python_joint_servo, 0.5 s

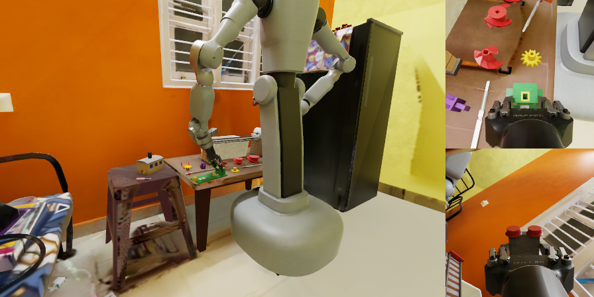R joints -81 38 -26 93 -55 29 55, 235 -61 434, 54 81 20, 36 -44 82, 60. L joints 80 -46 10 -62 10 -13 30, 153 283 34, 7 -47 -88, -99 -15 1, 48. Camera -814 885 450, 81 -53 -25, -54 -84 1
right.servo_j([-1.422, 0.655, -0.452, 1.619, -0.958, 0.503, 0.952])
right.gripper.move(0.060)
left.servo_j([1.404, -0.808, 0.176, -1.078, 0.176, -0.234, 0.522])
left.gripper.move(0.048)

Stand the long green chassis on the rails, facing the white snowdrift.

right.servo_j([-1.439, 0.798, -0.446, 1.424, -1.171, 0.115, 1.084])
right.gripper.move(0.019)
left.gripper.move(0.003)
